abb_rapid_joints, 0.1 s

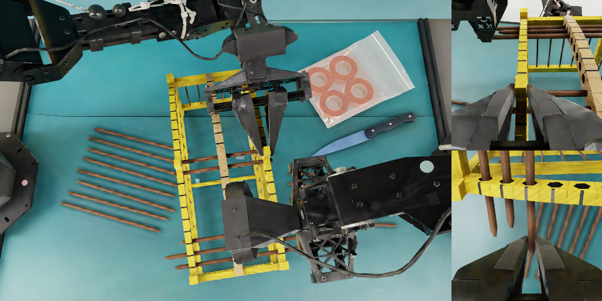R joints 14 4 13 1 74 3, -82 -111 161, 0 -2 -100, 99 14 -1, 4. L joints 25 41 -23 -68 99 113, 24 -50 190, -94 -15 -30, -15 99 -1, 9. Camera -135 6 694, 29 1 -96, 0 -100 -1
T_ROB_R: MoveAbsJ [13.5,4.4,13.1,1.1,74.0,3.4], vmax, fine, tool0;
T_ROB_R: g_MoveTo 4.4;
T_ROB_L: MoveAbsJ [24.6,41.3,-23.3,-68.2,98.8,113.4], vmax, fine, tool0;
T_ROB_L: g_MoveTo 8.8;

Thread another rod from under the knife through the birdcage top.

T_ROB_R: MoveAbsJ [13.4,7.7,8.6,1.0,74.6,3.3], vmax, fine, tool0;
T_ROB_R: g_MoveTo 0.0;
T_ROB_L: MoveAbsJ [24.4,41.9,-23.0,-66.7,98.0,114.1], vmax, fine, tool0;
T_ROB_L: g_MoveTo 0.0;
